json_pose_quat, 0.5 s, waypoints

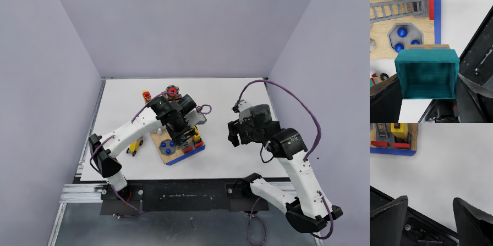R 175 -210 278, 61 34 -72, 49 -87 0, 56. L 191 34 216, 11 -29 -95, -91 -42 2, 63. Camera -173 14 950, 51 -2 -86, -1 -100 1
{"right": {"position": [0.175, -0.210, 0.278], "rotation": [0.093, -0.896, -0.233, -0.365], "gripper": 0.056}, "left": {"position": [0.191, 0.034, 0.216], "rotation": [0.093, 0.834, -0.529, 0.127], "gripper": 0.063}}

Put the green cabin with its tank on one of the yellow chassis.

{"left": {"position": [0.250, -0.025, 0.210], "rotation": [0.102, 0.833, -0.520, 0.160], "gripper": 0.050}}
